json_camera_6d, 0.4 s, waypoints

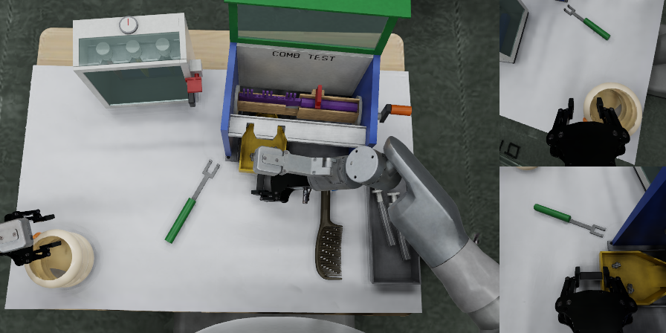R 23 27 999, -71 8 70, 9 -97 21, 41. L -357 116 905, 57 -10 82, 26 96 -7, 41. Camera 1036, 0 -22 -98
{"right": {"position": [0.023, 0.027, 0.999], "rotation": [-0.702, -0.215, -0.679, 0.094, -0.973, 0.210], "gripper": 0.041}, "left": {"position": [-0.357, 0.116, 0.905], "rotation": [0.781, -0.254, -0.571, 0.264, 0.962, -0.067], "gripper": 0.041}}

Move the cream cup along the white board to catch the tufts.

{"right": {"position": [0.023, 0.027, 0.999], "rotation": [-0.702, -0.216, -0.679, 0.095, -0.973, 0.211], "gripper": 0.032}, "left": {"position": [-0.357, 0.118, 0.916], "rotation": [0.781, -0.253, -0.570, 0.261, 0.963, -0.070], "gripper": 0.040}}
